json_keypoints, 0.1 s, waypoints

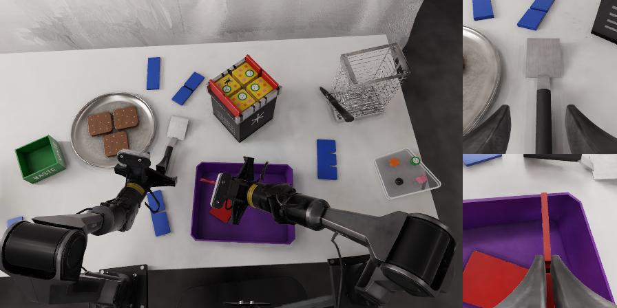R 238 25 105, 41 55 -72, 91 -27 32, 5. L 328 215 84, 81 -22 -54, -26 -97 0, 44. Camera -2 0 906, 38 1 -93, -4 -100 -2
{"right": {"points": [187.9, -41.2, 191.6, 226.2, 28.6, 101.0, 248.8, 21.9, 108.8]}, "left": {"points": [230.4, 241.6, 148.7, 319.8, 184.4, 84.1, 336.3, 246.3, 83.9]}}

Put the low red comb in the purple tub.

{"right": {"points": [184.4, -45.8, 159.5, 221.9, 22.0, 67.4, 240.3, 16.7, 73.2]}, "left": {"points": [230.6, 242.9, 149.0, 320.0, 185.2, 84.7, 336.8, 247.4, 84.7]}}
